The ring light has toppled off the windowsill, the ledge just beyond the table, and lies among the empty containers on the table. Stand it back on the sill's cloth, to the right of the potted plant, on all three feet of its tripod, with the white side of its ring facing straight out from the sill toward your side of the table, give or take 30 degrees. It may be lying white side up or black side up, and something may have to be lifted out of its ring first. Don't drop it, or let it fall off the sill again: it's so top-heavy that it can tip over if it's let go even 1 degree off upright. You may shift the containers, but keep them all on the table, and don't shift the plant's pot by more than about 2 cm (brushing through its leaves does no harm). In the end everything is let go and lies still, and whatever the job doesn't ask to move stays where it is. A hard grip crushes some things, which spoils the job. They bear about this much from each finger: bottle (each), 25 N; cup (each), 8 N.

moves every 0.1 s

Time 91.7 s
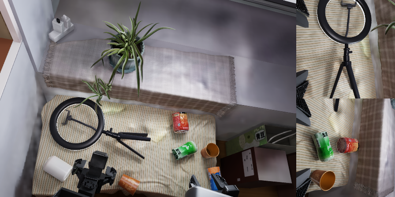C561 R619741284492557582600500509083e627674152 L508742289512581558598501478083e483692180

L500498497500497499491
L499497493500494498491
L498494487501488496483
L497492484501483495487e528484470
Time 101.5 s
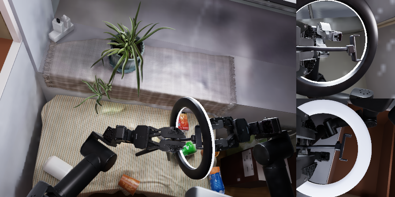C561 R587668300403495478480480596034e667683231 L577679299588455487496519402010e474697240

hold
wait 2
R494499499
R488499497
R476499493
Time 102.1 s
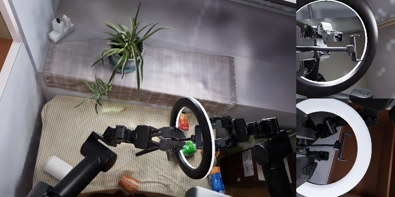C561 R585667300402495479480479596034e667683231 L577679299588455488496519402010e474697240

R467498490
R467498489500498501500
R472498491
R482499495
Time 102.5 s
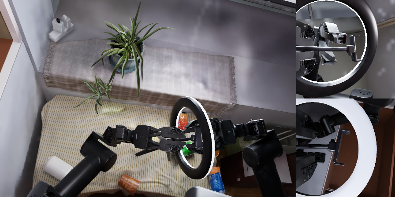C561 R573667297403494478480480596034e664686231 L577679299588455488496519402010e474697240

R490498496
R496499499500500500467
R498500499500500500467
R499500500500500500475
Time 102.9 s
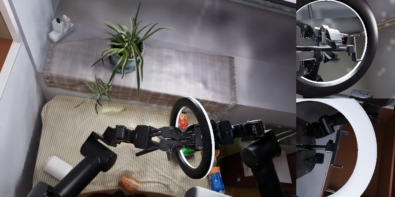C561 R570667296403494478479479596010e663687232 L577679300588455488496519402010e474697240

R499500500500500500491
R499500500500500500491
R499500500500500500491
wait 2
L500500499500500500523
L500500499500500500523
L501501500499500500520
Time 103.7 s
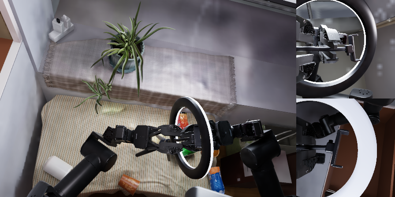C561 R570667296403494478479480596010e663687232 L577678299588454488496519402027e474697240

R501498500 L501502500499500500509
R501498500 L495504500
L490507501
L479512503500500501517
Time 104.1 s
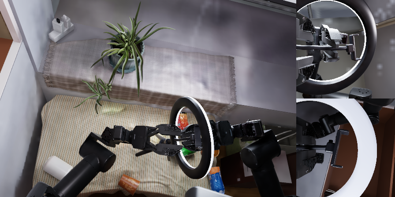C561 R570667296403494478479479596010e663687231 L574680299588454487495519402034e473697239

L471516503500500501517
R501496499500503500491 L461521500500499501540
R501491498500506500491 L455524494499499500538
R501484498500513499491 L456524489499499500529
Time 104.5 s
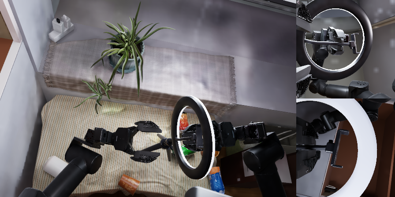C561 R570664297401494485487480597010e666685228 L559687297588454487495519402072e469696235

R501478498500518499491 L460522487499499501514
R504474500501522500491 L471516489499499501505
R505472504501525500491 L480511493e497500487
R507474511500527499491 L491505496e501502492
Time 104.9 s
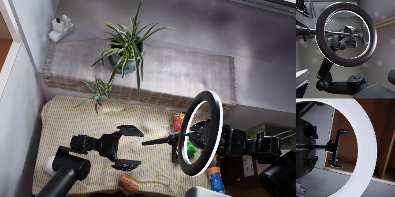C561 R572653300402493521521480596010e672681214 L548693293588455487495518402082e465695230

R508477516500526499491 L497502500
R511481526500526499491
R512482534501527500491
R514484543501526500491
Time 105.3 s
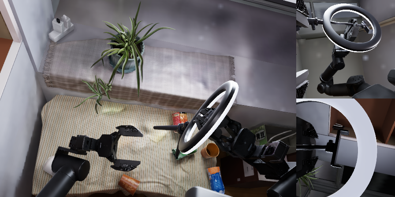C561 R578646314418494557557481580010e672681210 L548693293588455488496518402082e465695229

R515485548501526499491
R517487554501525499491
R515488556501523500491
R516491561501522500491
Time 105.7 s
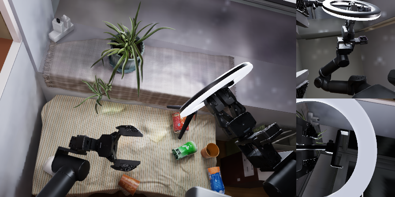C561 R585643333442495581580481557010e668684223 L548693293588455488496518402082e465695229

R516492562501520499491
R517494563501519499491
R517494564501519500491
R517497564500518500491
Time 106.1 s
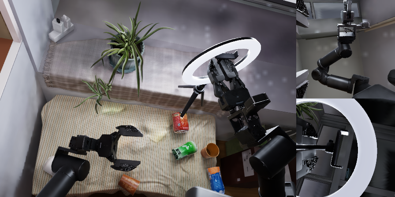C561 R594641362471494595594480528010e656686245 L548693293588455488496518402082e465695229

R516497564500516499491
R518497565500516499491
R518498564500516500491
R516498557501514500491
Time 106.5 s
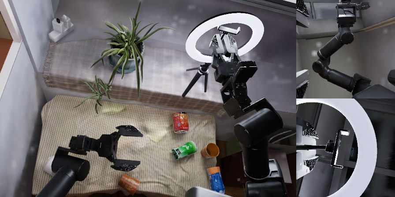C561 R602640388493495600598480506010e644682261 L548693293588455488496518402082e465695229

R514498550501512499491
R510498536500508499491
R507497524500505500491
R505496511
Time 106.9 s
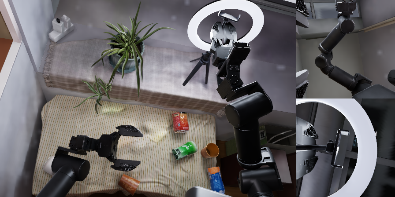C561 R605641401503495600598480496010e637678268 L548693293588455488496518402082e465695229

R502496503e503495503
R501496501e504496502
R502495501
R502495500
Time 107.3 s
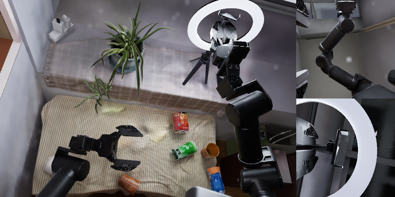C561 R606641401503495600598480496010e638677269 L548693293588455488496518402082e465695229

R501495500
R500496500
R501498500
hold
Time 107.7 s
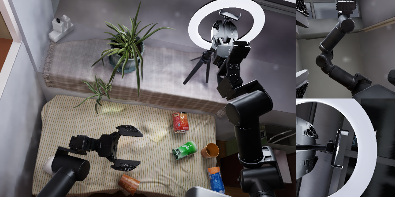C561 R606640401504495600598480495010e638677269 L548693293588455488496518402082e465695229

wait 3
R499502500
R499504500
R499510499500500499491
R500515499
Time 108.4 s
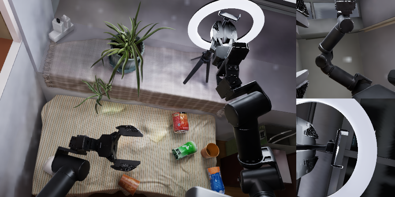C561 R606641401504493600598479495010e639677268 L548693293588455488496518402082e465695229

R500517500500500499491
R500514500e508501496
R500512500e508499497
R501509501
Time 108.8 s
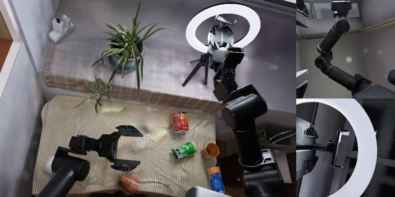C561 R606646401504493600598479495010e640678267 L548693293588455488496518402082e465695229

R500506501
R500509501
R500508500
R500506500
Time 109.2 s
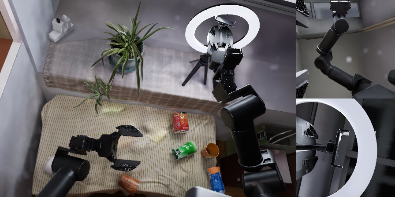C561 R606647401504492600598479495010e641678266 L548693293588455488496518402082e465695229

R500506500
R500506500
R500506500499500500514
R500505500e506497500
R500505500e506496500
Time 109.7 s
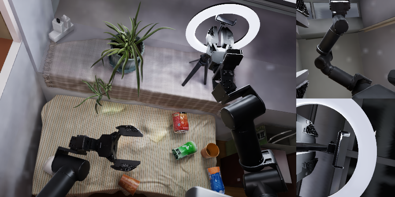C561 R606647401504493600598479495019e641678266 L548693293588455488496518402082e465695229

R500503501500500499496
R500502501
R499503500
R499502500499499500505
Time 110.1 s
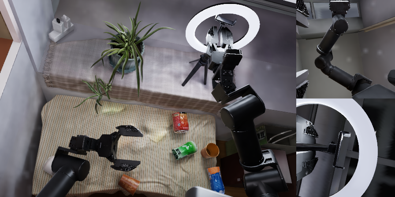C561 R605648401503493600598479495016e642678266 L548693293588455488496518402082e465695229

R501500500500500500506
R501498500500500500510
R500498500500500500508
R500499500500500500511
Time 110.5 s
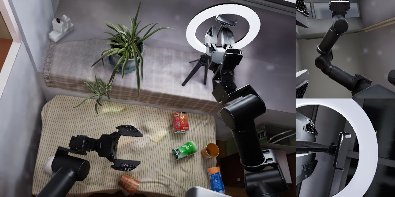C561 R606648401503493600598479495025e642678266 L548693293588455488496518402082e465695229

R500499500500500500508
R500499500500500500506
hold
hold
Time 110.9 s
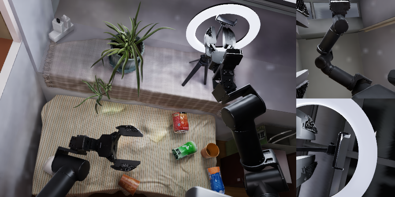C561 R605647401503493600598479495032e642678266 L548693293588455488496518402082e465695229

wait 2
R500500497
R500500495
R500502488500500500513
R501503483500500500513
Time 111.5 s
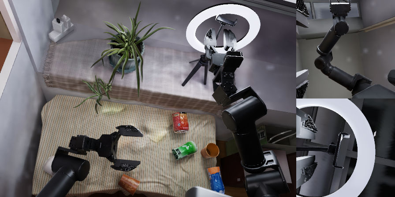C561 R605647398504493600597478495038e644679264 L548693293588455488496518402082e465695229

R499504473500500500532
R499504465500500500527
R498504458500499500535
R498503454500500500524
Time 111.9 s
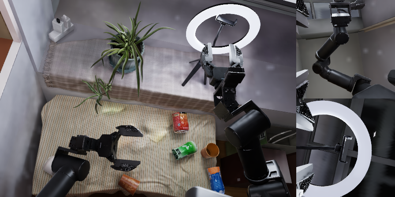C561 R605649383504493600597478495072e648683257 L548693293588455488496518402082e465695229

R498503457500500501515
R497503462500499501506
R500502474
R499502482
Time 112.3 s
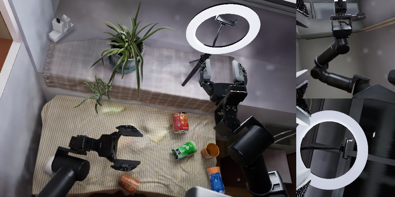C561 R604649370504493600598479495083e651687249 L548693293588455488496518402082e465695229

R500501492e498506493
R500502497e496504497
hold
hold
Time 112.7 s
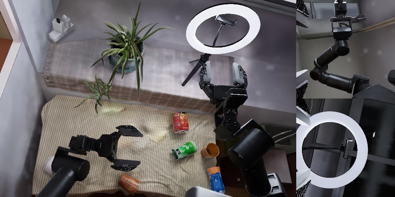C561 R604650368504493600598479495083e651688248 L548693293588455488496518402082e465695229

hold
hold
hold
hold
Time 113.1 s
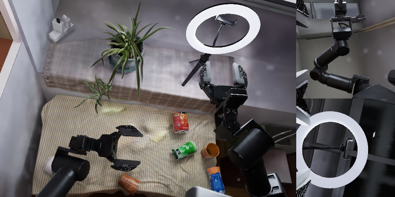C561 R604650368504493600598479495083e651688247 L548693293588455488496518402082e465695229

hold
hold
hold
hold
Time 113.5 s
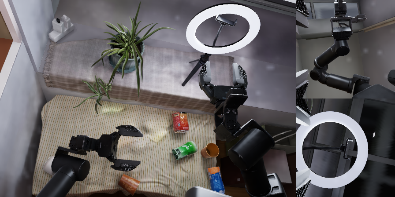C561 R604650368504493600598479495083e651688247 L548693293588455488496518402082e465695229

hold
hold
hold
hold
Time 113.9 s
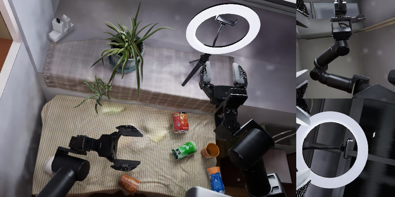C561 R604650368504493600598479495083e651688247 L548693293588455488496518402082e465695229

done
